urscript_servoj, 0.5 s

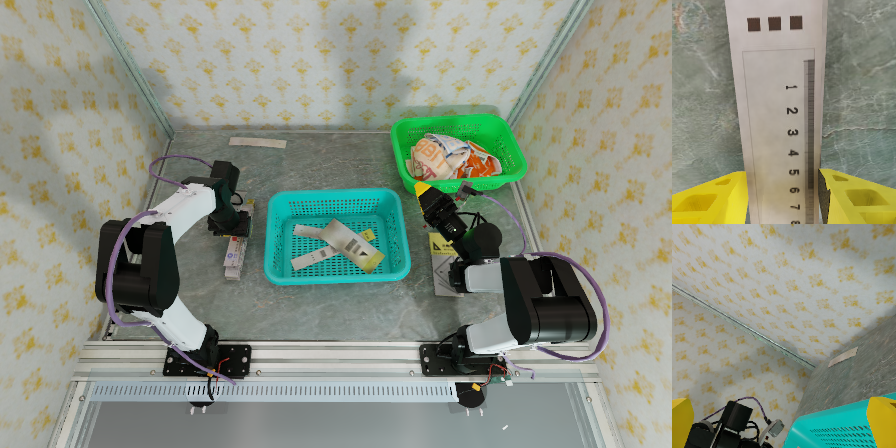R joints 1 86 16 85 -35 70, 343 -200 216, 78 59 21, 43 -27 -86, 92. L joints -3 98 64 -49 -1 -4, 322 271 50, 13 1 -99, -5 -100 -2, 34. Camera -112 3 855, 50 -1 -87, 0 -100 0
servoj([0.0217, 1.5071, 0.2784, 1.4835, -0.6037, 1.2199]) # right
rq_move(3) # right
servoj([-0.0527, 1.7134, 1.1223, -0.8522, -0.0226, -0.0640]) # left
rq_move(161) # left

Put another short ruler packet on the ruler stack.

servoj([0.0217, 1.5058, 0.2784, 1.4835, -0.6037, 1.2200]) # right
rq_move(4) # right
servoj([-0.0528, 1.7175, 1.1273, -0.8381, -0.0129, -0.0521]) # left
rq_move(176) # left
